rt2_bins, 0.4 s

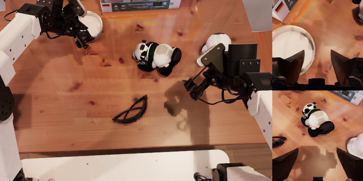R 313 -232 128, 47 39 -79, 64 -77 0, 85. L 495 108 75, 29 -49 -83, -85 -52 1, 47. Camera 40 -50 789, 32 0 -95, -3 -100 -1

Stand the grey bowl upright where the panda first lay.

0 77 96 141 138 111 60 0 129 127 122 129 128 130 120
